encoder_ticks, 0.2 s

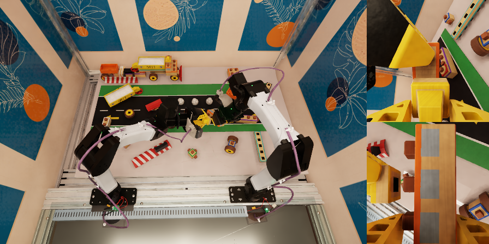R joints 16 88 85 -78 -22 -4, 266 -163 192, 2 40 -92, 37 -85 -37, 42. L joints -44 99 58 22 34 77, 282 -97 188, 17 -95 -27, -44 17 -88, 31. Camera -166 -1 943, 50 -1 -87, -1 -100 0
2234,3053,3014,1162,1794,2006,42,1543,3170,2704,2300,2436,2927,31

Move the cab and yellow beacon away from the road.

2234,3054,3014,1162,1794,2006,0,1543,3175,2704,2321,2435,2914,0
